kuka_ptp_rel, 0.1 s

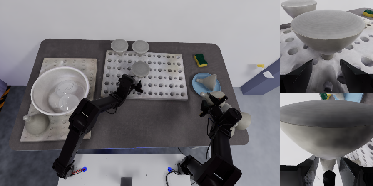R joints -37 72 33 20 -45 104, 351 -421 186, 96 14 -25, -29 44 -85, 33. L joints -35 136 85 31 -4 -1, 527 -51 51, 80 -48 -35, -52 -86 0, 54. Camera 2 -2 925, 44 -7 -90, -2 -100 7

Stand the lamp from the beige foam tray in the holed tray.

R: PTP_REL {A1 1.60, A2 0.92, A3 0.67, A4 0.22, A5 1.76, A6 -2.00}
R: GRIP(0.0)
L: PTP_REL {A1 0.39, A2 -2.77, A3 -3.18, A4 0.33, A5 0.44, A6 0.13}
L: GRIP(54.2)
